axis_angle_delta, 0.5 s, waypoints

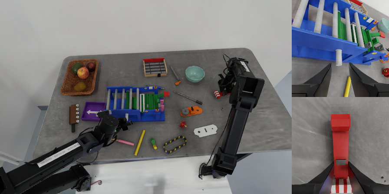R 431 -481 21, 0 -5 -100, -99 -14 1, 23. L 241 116 136, 72 -33 -61, -6 -90 42, 29. Camera -134 23 865, 57 -4 -82, -8 -100 -1

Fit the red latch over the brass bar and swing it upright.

right position: 0.0 0.0 -0.4; rotation: 0.22 0.97 0.00 0.4; gripper: 0.0
left position: 0.0 0.0 0.0; rotation: -0.39 -0.24 -0.89 0.1; gripper: 2.8
